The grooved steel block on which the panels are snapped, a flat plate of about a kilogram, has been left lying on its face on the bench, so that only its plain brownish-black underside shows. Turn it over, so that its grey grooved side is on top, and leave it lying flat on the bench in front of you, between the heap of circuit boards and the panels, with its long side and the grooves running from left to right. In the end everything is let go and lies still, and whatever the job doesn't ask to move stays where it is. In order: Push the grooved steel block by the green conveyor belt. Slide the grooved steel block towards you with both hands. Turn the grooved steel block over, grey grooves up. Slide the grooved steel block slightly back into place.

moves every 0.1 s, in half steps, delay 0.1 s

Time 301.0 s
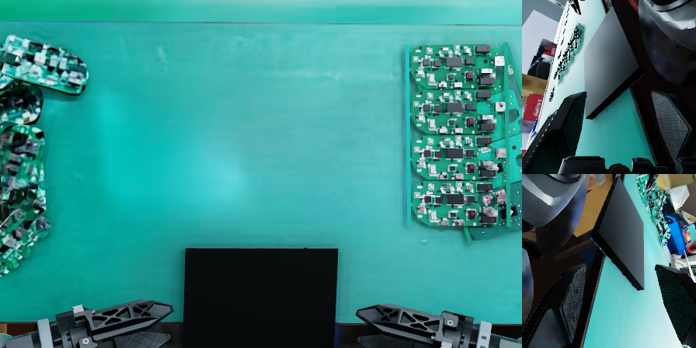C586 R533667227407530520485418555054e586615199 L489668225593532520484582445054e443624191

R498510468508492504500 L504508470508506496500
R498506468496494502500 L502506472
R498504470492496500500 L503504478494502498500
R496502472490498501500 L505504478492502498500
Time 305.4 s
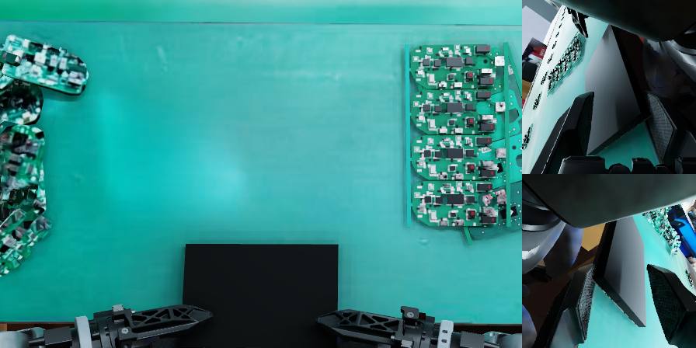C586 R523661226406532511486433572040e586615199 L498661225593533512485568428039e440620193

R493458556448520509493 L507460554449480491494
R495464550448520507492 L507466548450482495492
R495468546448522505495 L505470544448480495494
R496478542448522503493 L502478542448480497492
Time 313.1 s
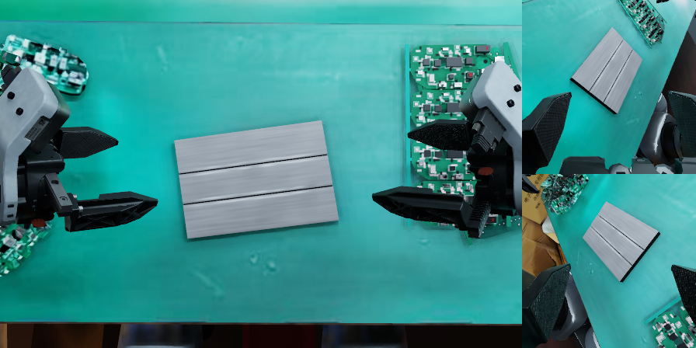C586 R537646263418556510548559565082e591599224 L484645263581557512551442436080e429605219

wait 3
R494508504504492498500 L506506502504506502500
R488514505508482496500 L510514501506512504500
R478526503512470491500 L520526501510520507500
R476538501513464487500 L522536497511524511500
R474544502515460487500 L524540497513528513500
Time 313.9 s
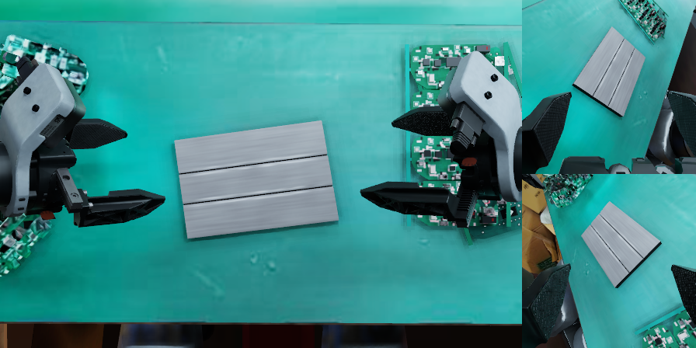C586 R533647265417556504540553574082e590603227 L486647264580559510547448429080e430608222

R478546501515460485500 L524542495513530513500
R476546501515458487500 L526542494515530513500
R474544502517458487500 L526542496515528513500
R474544504517458487500 L526540498515528513500
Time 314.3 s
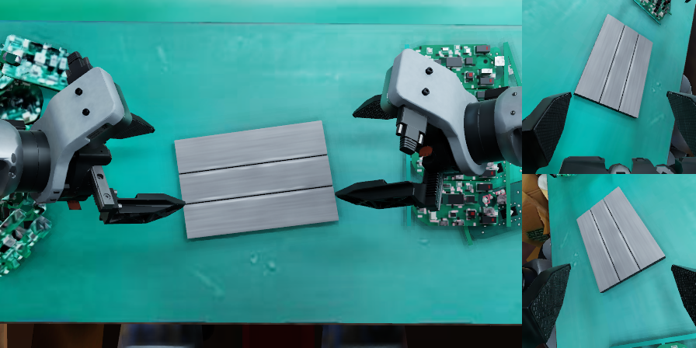C586 R528654266422561490522543588082e585610235 L490653264577564502537458417080e433613227

R474542504517458487500 L526540498515528513500
R474542504517458487500 L524540499517528513500
R474540504519456487500 L526540496517530513500
R486548499513470489500 L518546495511522509500
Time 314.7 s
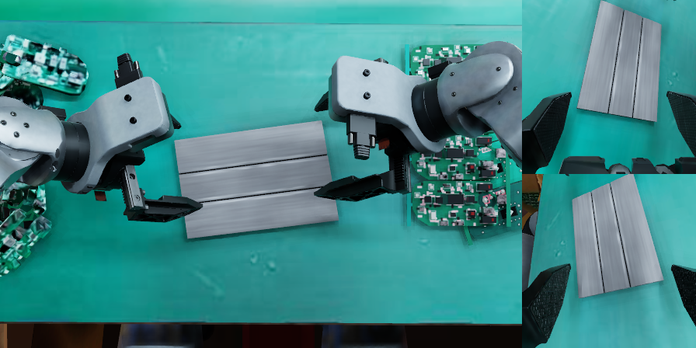C586 R522660267429567478501532595082e579615242 L495660265572570496526468409080e436617231

R494554494508484494500 L512552491504514506500
R503542490502494496500 L505540488
R503526490 L505524486
R501510484 L507510482
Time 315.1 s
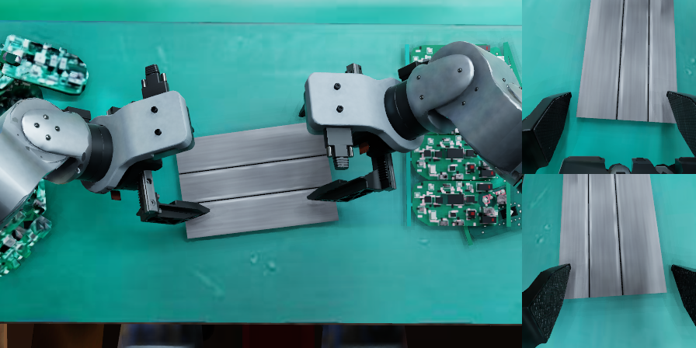C586 R521668267434571474493528596082e576618244 L496667264569572493520472406080e438620233

R499506478 L509506475
R500504466500502500500 L510506467500506500500
R500506458498508500500 L510508463498510500500
R501502442494518500500e527510450 L508506461494524500500
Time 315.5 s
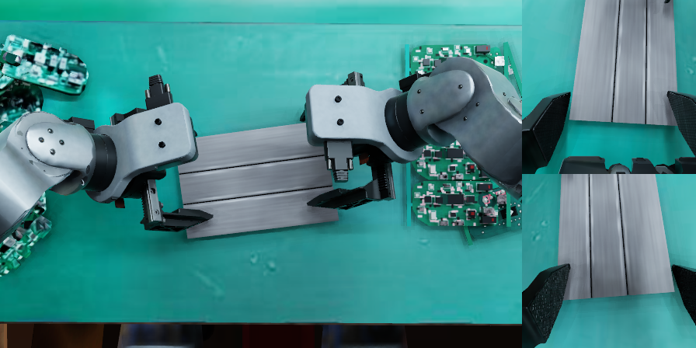C586 R521669265434572479495524597083e578618242 L497668262569573496520476405081e438620232

R498500432490528501500e531510440 L508506461492536500500
R497498442490518501500 L506506464490530501500
R497498456490506499500 L504506470494516498500
R497488488490498501500 L502494492494506500500
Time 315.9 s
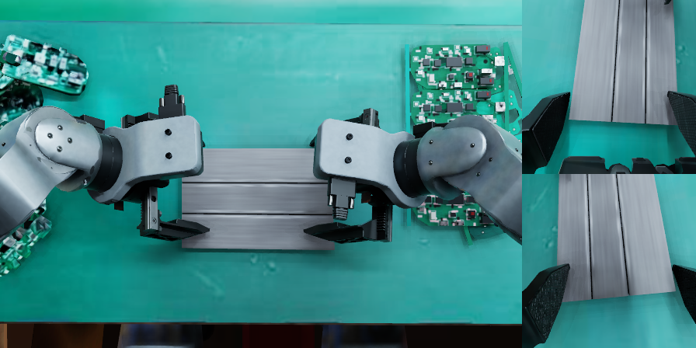C586 R522669259432572490510523597084e582618234 L497668259567573487506476403082e438619233

R500478508490496503500 L501482510492504500500
R515440511492496502500 L487444511492504500500
R527408508 L476410507
R552398499 L448398499e467446478
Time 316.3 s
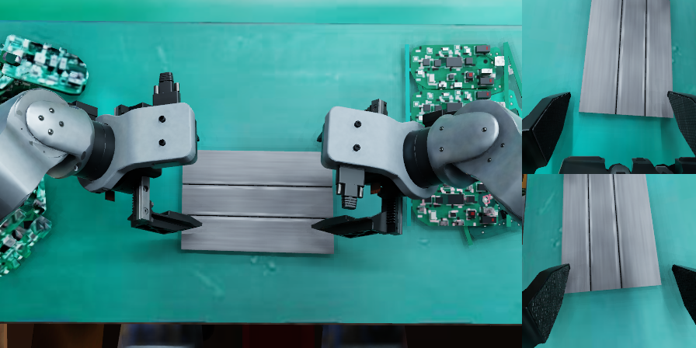C586 R525663260433573487509526596083e583615235 L495662261566574483506473404082e437617234

R568406494496496506500 L432404496500504494500e468444464
R546440497498498506500 L452438501502502494500
R514468501500498506500 L484466505504502496500
R494488498500498506500e500510498 L508488502502502494500
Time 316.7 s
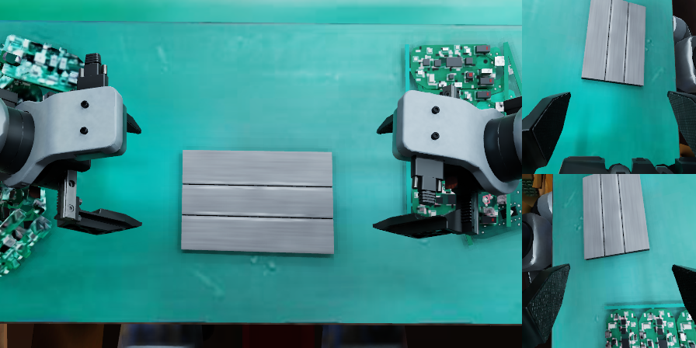C586 R535650260433573486509527596083e589604231 L484649261566573483506472404082e432608230

R496494498e500510498 L506496500
L506496500
L504498498
L504498498
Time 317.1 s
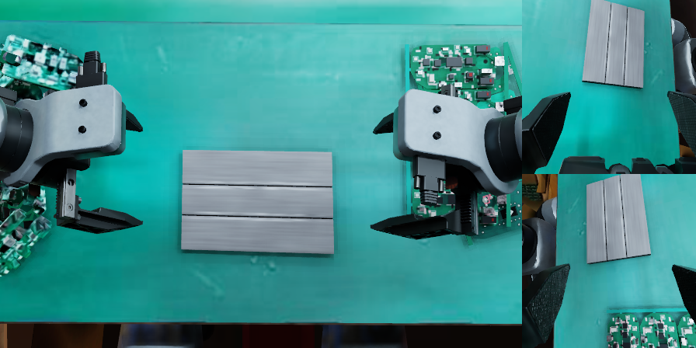C586 R534649260431571486509528596083e589605231 L484648261567572483505473404082e432608230

L504498500
L504496500
L504496500
L504496500
L504498500
L504498500
L504498500
hold
L504498500
L504498500
L504498500
hold
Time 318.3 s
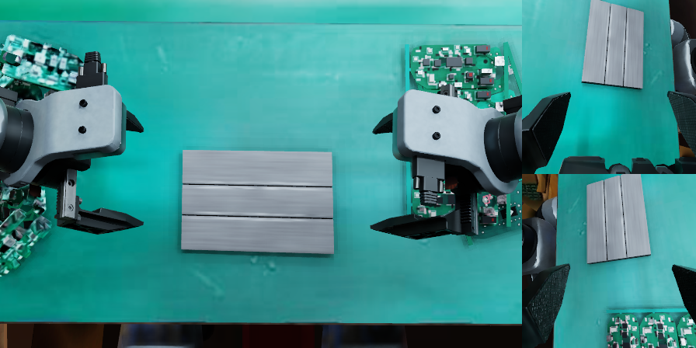C586 R534649260431571485508528596083e589605231 L485648261567572483505473404082e432608230

hold
hold
hold
hold
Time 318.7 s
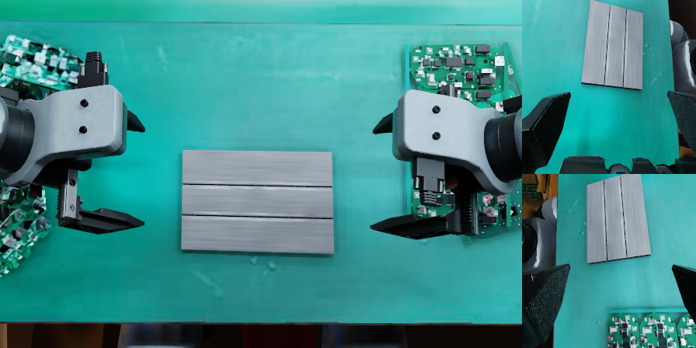C586 R534649260431571485508528596083e589605231 L485648261567572483504473404082e432608230

hold
hold
hold
hold
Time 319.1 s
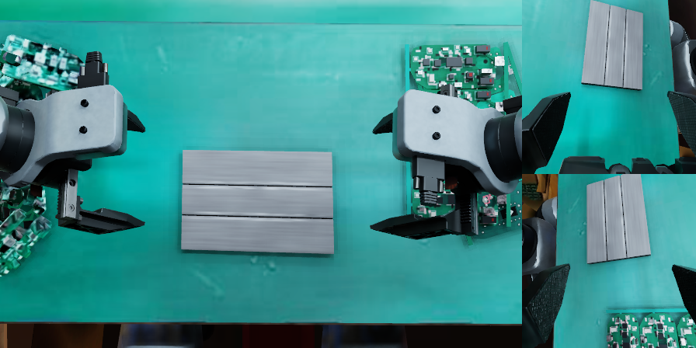C586 R534649260431571485508528596083e589605231 L485648261567572483504473404082e432608230

done
